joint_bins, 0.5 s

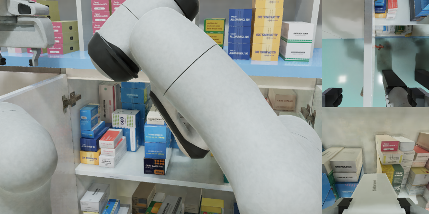R joints 79 48 -65 -137 -1 214 94, 606 -58 228, 88 -5 -47, -5 -100 1, 50. L joints -42 -73 41 -140 41 76 29, 266 386 436, -1 0 -100, 0 -100 0, 78. Camera -450 -141 563, 93 20 -29, 21 -98 0

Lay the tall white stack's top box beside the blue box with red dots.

78 125 162 156 84 121 136 156 128 128 128 128 128 128 128 255
